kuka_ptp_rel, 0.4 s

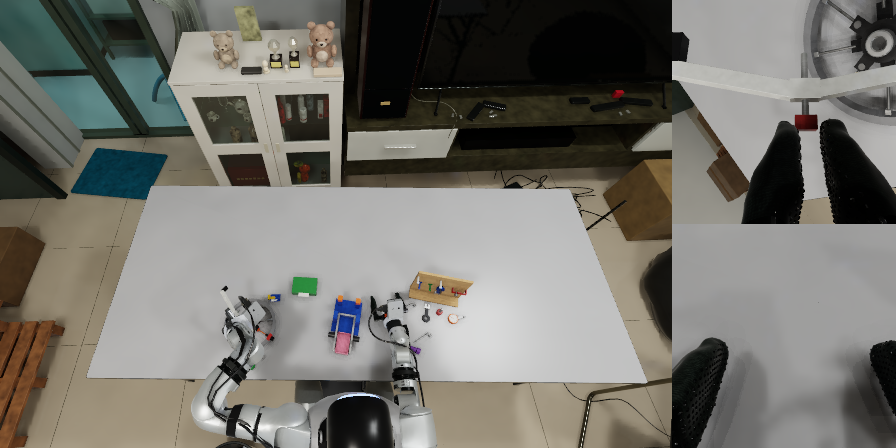R joints -4 -3 -3 18 3 11 8, 385 -136 21, 94 15 -30, 14 -99 -5, 78. L joints -40 88 -47 -26 -19 77 -30, 279 342 156, 47 38 -80, -59 -53 -60, 11. Camera 28 42 1169, 49 -1 -87, -1 -100 0

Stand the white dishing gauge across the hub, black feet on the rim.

L: PTP_REL {A1 -22.48, A2 -9.20, A3 -29.13, A4 11.70, A5 18.38, A6 -4.27, A7 -24.57}
L: GRIP(0.0)
